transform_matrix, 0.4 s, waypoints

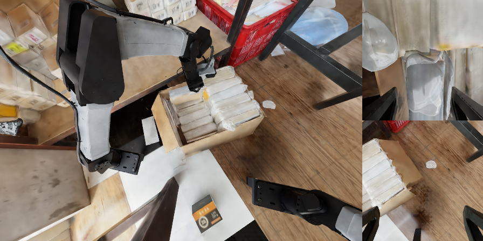R 277 -367 323, 49 1 -87, -3 -100 -2, 98. L 418 49 -4, 12 -17 -98, -90 -43 -3, 63. Camera 85 16 446, 28 14 -95, 19 -98 -9
right matrix: 0.871 -0.026 0.490 0.277 -0.032 -0.999 0.005 -0.367 0.490 -0.020 -0.871 0.323; gripper: 0.098
left matrix: 0.418 -0.901 0.118 0.418 -0.886 -0.433 -0.167 0.049 0.202 -0.035 -0.979 -0.004; gripper: 0.063

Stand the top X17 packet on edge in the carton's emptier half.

right matrix: 0.871 -0.026 0.491 0.277 -0.032 -0.999 0.005 -0.367 0.490 -0.020 -0.871 0.323
left matrix: 0.434 -0.895 0.102 0.410 -0.881 -0.445 -0.158 0.057 0.187 -0.021 -0.982 0.060; gripper: 0.080
